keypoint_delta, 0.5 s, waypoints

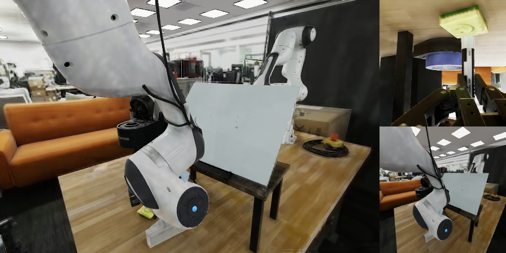R -151 390 531, -45 47 76, -86 0 -51, 17. Camera 481, -1 29 96, 100 2 0

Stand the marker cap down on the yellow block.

R506510504484500490514500508
